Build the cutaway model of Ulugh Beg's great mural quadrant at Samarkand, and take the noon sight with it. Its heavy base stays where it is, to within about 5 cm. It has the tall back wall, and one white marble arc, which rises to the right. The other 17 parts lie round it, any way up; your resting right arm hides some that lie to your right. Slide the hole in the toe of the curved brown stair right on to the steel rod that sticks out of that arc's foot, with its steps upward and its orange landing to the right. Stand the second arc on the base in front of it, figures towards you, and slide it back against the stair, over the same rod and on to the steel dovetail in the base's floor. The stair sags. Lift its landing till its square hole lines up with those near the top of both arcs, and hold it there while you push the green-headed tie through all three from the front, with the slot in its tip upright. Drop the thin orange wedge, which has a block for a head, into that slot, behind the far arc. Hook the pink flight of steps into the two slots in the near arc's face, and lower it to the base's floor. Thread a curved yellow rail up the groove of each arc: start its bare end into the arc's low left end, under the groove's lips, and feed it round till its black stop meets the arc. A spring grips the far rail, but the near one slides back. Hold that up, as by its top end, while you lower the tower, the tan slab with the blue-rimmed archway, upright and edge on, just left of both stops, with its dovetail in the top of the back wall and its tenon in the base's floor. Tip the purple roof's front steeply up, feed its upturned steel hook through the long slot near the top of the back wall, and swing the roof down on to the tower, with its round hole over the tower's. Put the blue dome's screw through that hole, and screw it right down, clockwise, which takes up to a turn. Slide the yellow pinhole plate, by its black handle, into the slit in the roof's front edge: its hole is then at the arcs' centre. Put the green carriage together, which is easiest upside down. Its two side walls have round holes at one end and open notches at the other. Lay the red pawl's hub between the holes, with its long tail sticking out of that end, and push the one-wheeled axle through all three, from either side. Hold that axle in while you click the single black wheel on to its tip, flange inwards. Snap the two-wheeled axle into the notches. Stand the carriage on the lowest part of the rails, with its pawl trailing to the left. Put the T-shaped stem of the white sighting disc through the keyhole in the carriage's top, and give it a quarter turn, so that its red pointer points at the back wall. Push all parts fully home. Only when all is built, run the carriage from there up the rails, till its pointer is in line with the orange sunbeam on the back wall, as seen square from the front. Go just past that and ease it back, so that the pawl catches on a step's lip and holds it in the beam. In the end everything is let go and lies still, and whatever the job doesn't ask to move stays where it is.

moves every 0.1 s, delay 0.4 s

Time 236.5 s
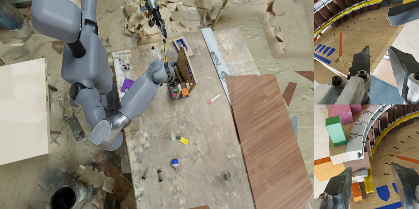C575 R531711343543588522480486597045e450647253 L515718434544563436534554577022e396655503

R499498496498498498500 L495505506500501503500e506477490
R499498498 L497504506e508472487
L498502506
L499501504
hold
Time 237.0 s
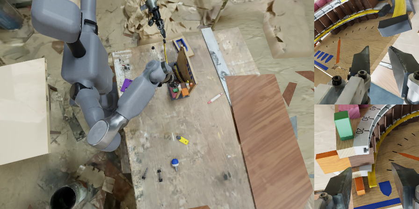C575 R531710341546587520477490597045e448646252 L513720436539565435534556576022e397650501

hold
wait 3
L501500500500501500478
L500500500500501501478
L501501500500500501486
hold
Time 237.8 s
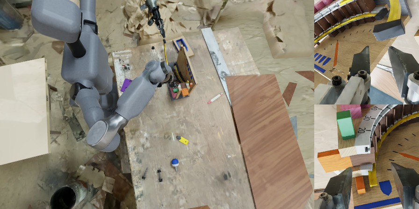C575 R531709341546587520477491597045e447646252 L512720438539566436533555577022e398644498

hold
hold
hold
hold
hold
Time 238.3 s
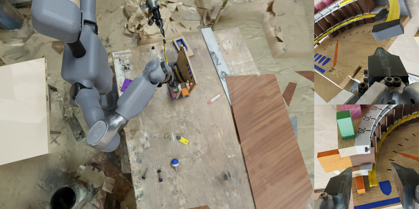C575 R531709341546587520477491597045e447646252 L513721438538566435533555576000e399644498

hold
L500503500
L500506500499500499500
L500508501
L498509500498500500500e507482490
L498507500e510475485
L498509502
L500508500499500500500
L500509498e508493494
L500509498499500499500e508491493
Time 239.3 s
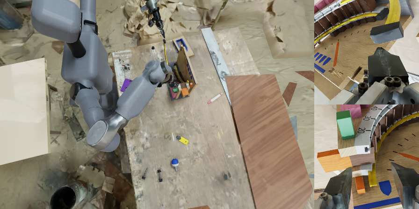C575 R531709341546587520477491597045e447646252 L513723437539564434534557575000e401641496

L499508499
L497509498498500501500
L498509496
L500500500500500500500
L500500500
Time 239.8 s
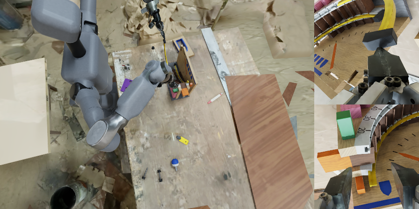C575 R531709341546587520477491597045e447646252 L514726437540563433534557575000e404637493

hold
hold
hold
L500503499499500500500
L499506497
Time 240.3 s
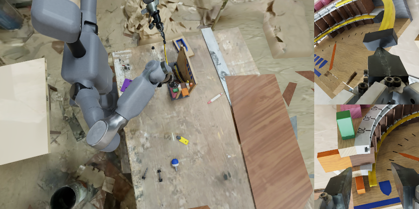C575 R531709341546587520477491597045e447646252 L514727437540562433534558574000e405638493

L498507496498500500500
L497509495
L500500500500500500500
L500500500
hold
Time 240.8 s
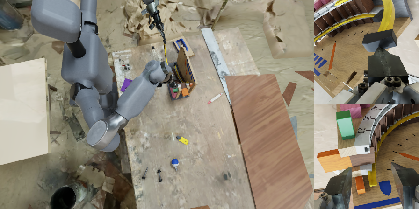C575 R531709341546587520477491597045e447646252 L515728436541561432535558574000e405638493

hold
hold
L499502499499500500500
L498505497
L496507496
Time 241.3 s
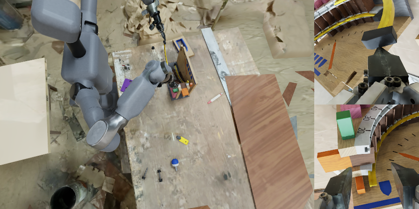C575 R531709341546587520477491597045e447646252 L515728436541561432535558573000e406639494

L494509495499501502500
L500500500500500500500
L500500500
L501498500
hold
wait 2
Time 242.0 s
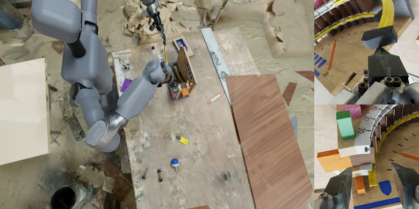C575 R531709341546587520477491597045e447646252 L516729436542560432535558574000e406639494

L498501499499500501500
L497503497
L496506496499501502500
L495508495499501503500
L495507495
L500500500500500500500
L500500500
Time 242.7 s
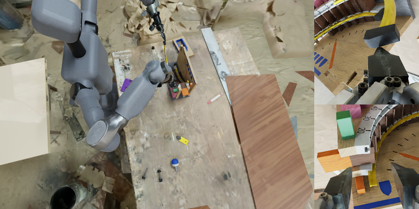C575 R531709341546587520477491597045e447646252 L515729435542560432535559573000e406639494

hold
hold
hold
L499503499500500501500
L499506498
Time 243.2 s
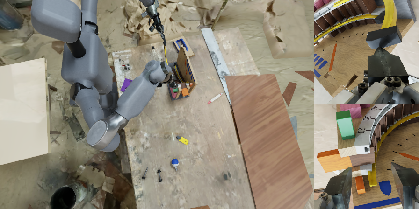C575 R531709341546587520477491597045e447646252 L515730434541560431535560572000e407640494

L498508496499501502500
L497509496
L498507497
L500506497
L500507496499501500500e508500498
L500508496e508501498
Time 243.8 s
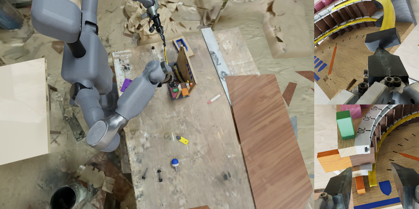C575 R531709341546587520477491597045e447646252 L514732433540560430534561572000e408640494

L501508497498500500500
L501507497
L501506497
L501506496498500500500
L501506496
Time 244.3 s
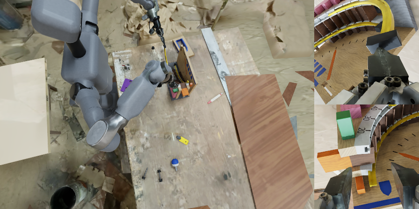C575 R531709341546587520477491597045e447646252 L514735432540559429535562571000e410641494

L501507496
L501505496499500500500
L501506496498500500500
L501506496
L501507496498500500500
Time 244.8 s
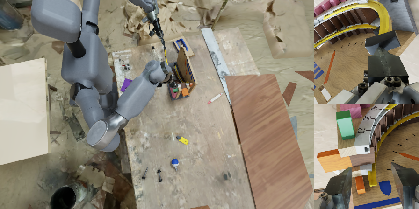C575 R531709341546587520477491597045e447646252 L514738430540557428535563569000e412643494

L502506496
L501506496498500499500
L501505496
L501506495
L501506494499500500500
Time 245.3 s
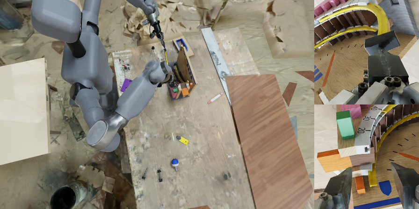C575 R531709341546587520477491597045e447646252 L515742428540555427535565568000e414645495

L501506494498500500500
L500506495
L501505495
L502505495498500500500
L502506495
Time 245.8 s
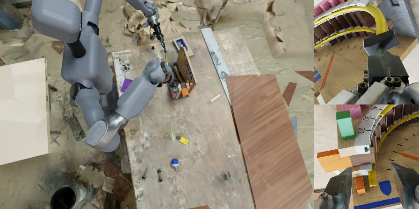C575 R531709341546587520477491597045e447646252 L515744426541553426535566567000e417647495

L501506495498500500500
L501504495
L501505495
L502505494498501499500
L502506494
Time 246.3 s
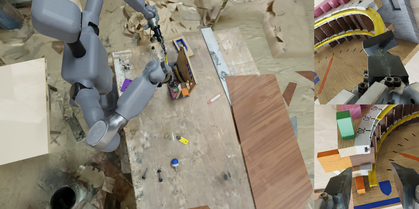C575 R531709341546587520477491597045e447646252 L516747424541551425535567565000e419649495

L501507495
L501505494499500500500
L502504494
L501505494498500500500
L502505494
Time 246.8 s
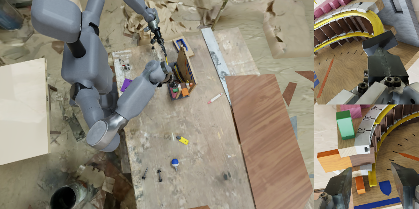C575 R531709341546587520477491597045e447646252 L516750422541549423537568563000e422651495

L501506494
L502505494499500500500
L501505494498500500500
L501505494
L501505494498500500500
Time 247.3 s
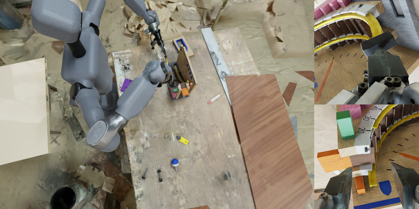C575 R531709341546587520477491597045e447646252 L517752420542547422537569562000e424653495

L502505494
L501505495
L502504494499501499500
L502504494498500499500
L502505494
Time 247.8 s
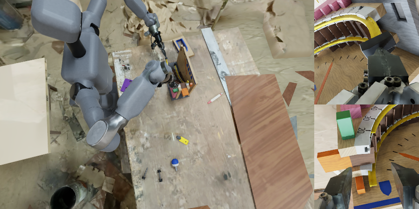C575 R531709341546587520477491597045e447646252 L517755417542545421536571560000e427655494

L501505493498500500500
L502504493
L501505494
L502504494499501500500
L502505493498500500500
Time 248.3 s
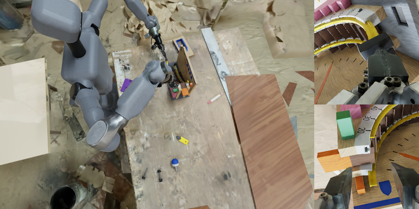C575 R531709341546587520477491597045e447646252 L518757414542543420537572559000e430657493

L502504493e504509501
L501504493498500500500
L501503493
L501504493
L502504493499500499500
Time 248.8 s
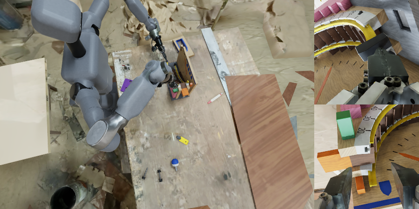C575 R531709341546587520477491597045e447646252 L519759412543541420537573557000e432659493

L502504493498500499500
L501504493
L502503493
L502503493498501500500
L502503492
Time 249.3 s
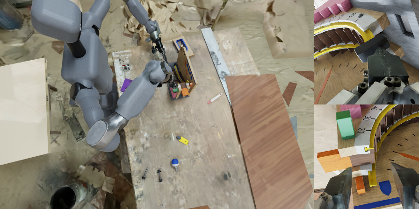C575 R531709341546587520477491597045e447646252 L520761409543539419538574556000e434662492

L502504494
L502502494499500499500
L502502494
L501503493498500500500
L502502493
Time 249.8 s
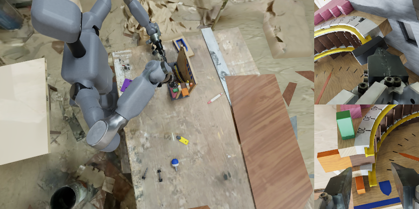C575 R531709341546587520477491597045e447646252 L520762406542538418538575554000e437664491

L502502494
L502501493
L502501493498500499500
L501502493
L500500500500500500500
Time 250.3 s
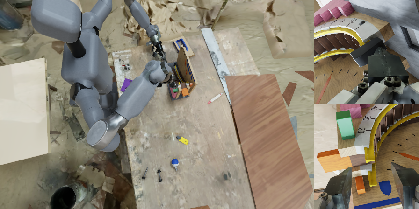C575 R531709341546587520477491597045e447646252 L521764404543536417539576553000e439666491

L500500500
hold
hold
hold
hold
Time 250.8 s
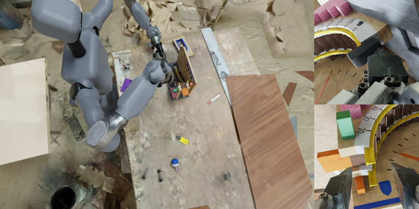C575 R531709341546587520477491597045e447646252 L522764403544535417539576553000e440667490

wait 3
R505509502500500499489
R508516503500500499489
R506520504500500501491
R506516503
R504510502e503495505
R503508502e501493505
